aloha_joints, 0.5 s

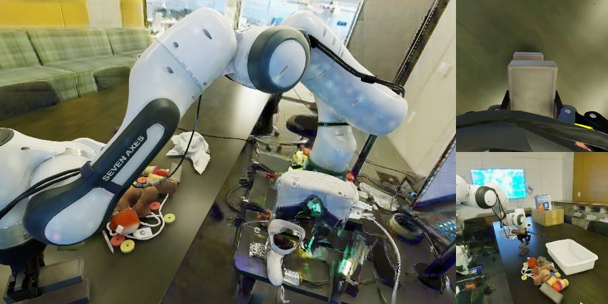R joints 36 60 8 -73 -13 137 6, 572 503 98, 7 3 -100, 68 -73 3, 49. Camera 181 650 622, 17 -84 -52, -95 -28 14
[0.623, 1.050, 0.140, -1.268, -0.222, 2.393, 0.102, 0.55]

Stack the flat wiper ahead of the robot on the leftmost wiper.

[0.621, 1.172, 0.148, -1.141, -0.201, 2.362, 0.107, 0.10]
